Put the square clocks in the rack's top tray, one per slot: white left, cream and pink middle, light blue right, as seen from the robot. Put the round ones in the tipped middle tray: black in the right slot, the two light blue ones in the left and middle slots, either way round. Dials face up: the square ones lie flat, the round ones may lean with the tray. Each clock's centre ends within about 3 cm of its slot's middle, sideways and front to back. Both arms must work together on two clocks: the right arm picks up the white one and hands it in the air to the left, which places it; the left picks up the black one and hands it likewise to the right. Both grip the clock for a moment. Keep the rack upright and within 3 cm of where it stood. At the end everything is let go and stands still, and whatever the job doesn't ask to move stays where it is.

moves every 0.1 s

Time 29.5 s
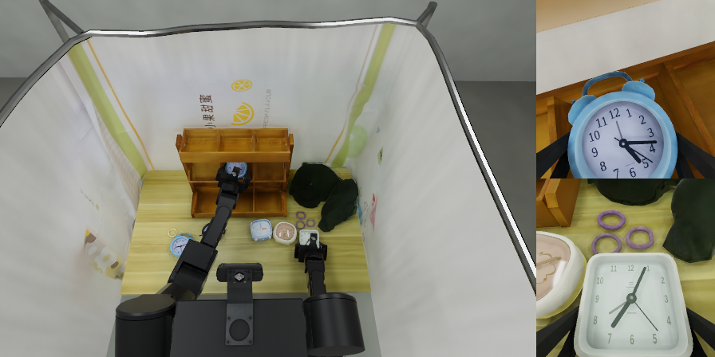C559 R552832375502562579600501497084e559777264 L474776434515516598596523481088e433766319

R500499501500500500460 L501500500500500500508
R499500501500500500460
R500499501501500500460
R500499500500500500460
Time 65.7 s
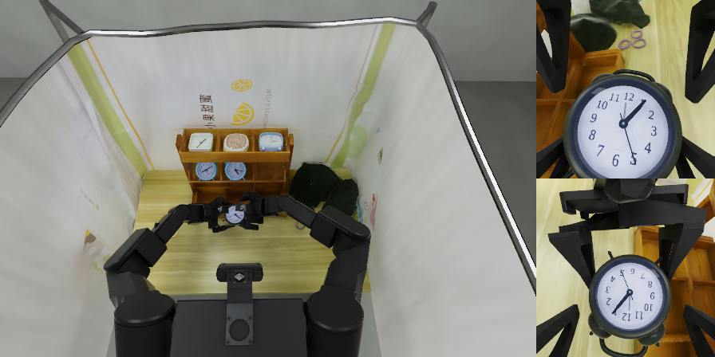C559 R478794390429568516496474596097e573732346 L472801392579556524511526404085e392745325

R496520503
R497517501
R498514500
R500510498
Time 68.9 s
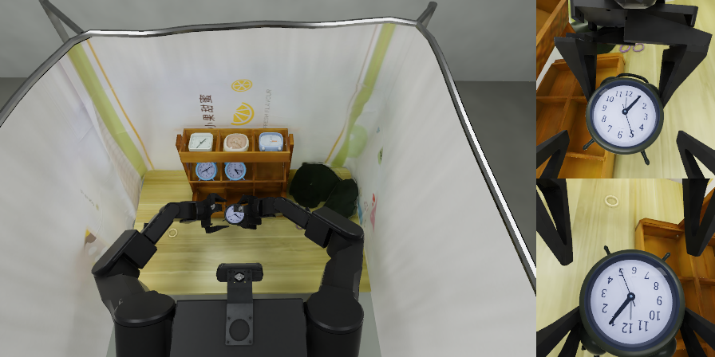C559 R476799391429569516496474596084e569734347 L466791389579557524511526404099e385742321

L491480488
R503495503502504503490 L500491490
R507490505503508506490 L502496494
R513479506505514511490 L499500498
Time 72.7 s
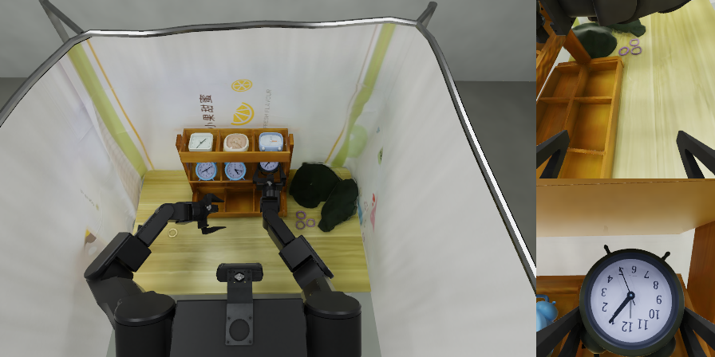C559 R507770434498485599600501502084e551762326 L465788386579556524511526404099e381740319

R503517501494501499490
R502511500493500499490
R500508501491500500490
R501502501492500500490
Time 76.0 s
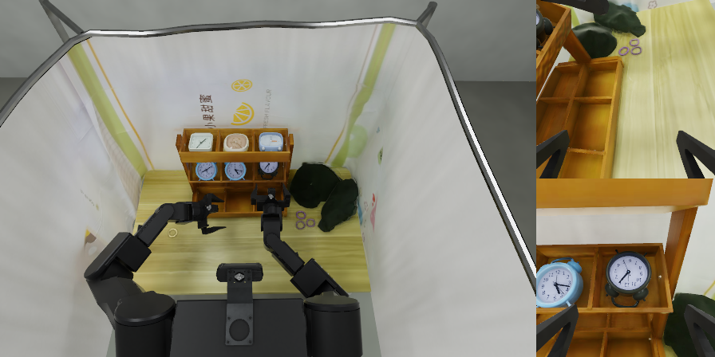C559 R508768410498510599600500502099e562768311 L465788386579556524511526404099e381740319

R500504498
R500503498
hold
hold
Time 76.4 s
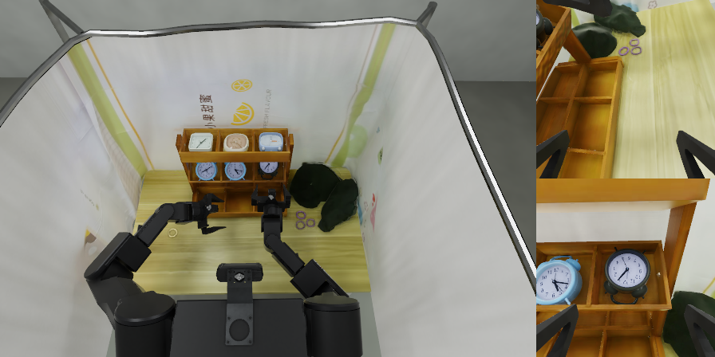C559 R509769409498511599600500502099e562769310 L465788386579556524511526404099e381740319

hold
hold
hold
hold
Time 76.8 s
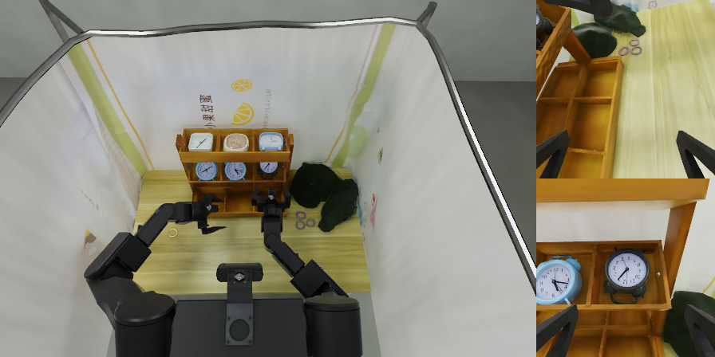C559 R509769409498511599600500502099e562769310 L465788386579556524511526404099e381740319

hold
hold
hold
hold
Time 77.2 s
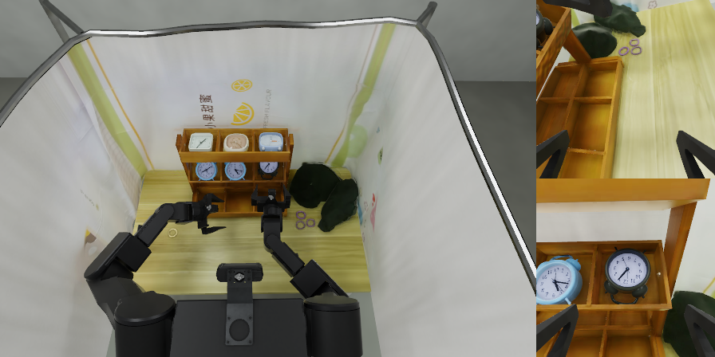C559 R509769409498511599600500502099e562769310 L465788386579556524511526404099e381740319

hold
hold
hold
hold
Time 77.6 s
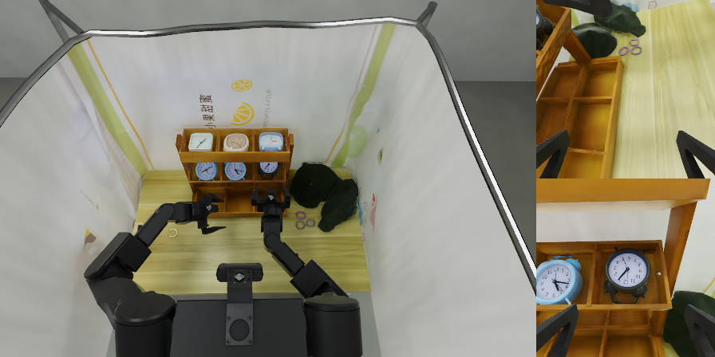C559 R509769409498511599600500502099e562769310 L465788386579556524511526404099e381740319

done
